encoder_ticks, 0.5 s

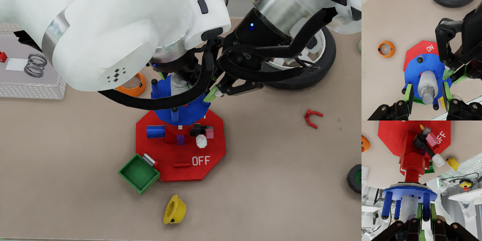R joints 27 -2 -3 -119 47 102 64, 388 -43 220, -39 59 -70, -83 -56 -1, 13. L joints -39 -10 -8 -119 5 123 -21, 394 7 255, 23 -11 -97, -44 -90 0, 47. Camera -13 -8 861, 47 2 -88, 2 -100 -1
2358,2027,2009,692,2578,3214,2778,13,1606,1929,1961,689,2108,3446,1805,47

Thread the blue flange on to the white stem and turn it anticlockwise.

2358,2027,2009,692,2579,3213,2778,0,1606,1933,1961,693,2108,3444,1801,0
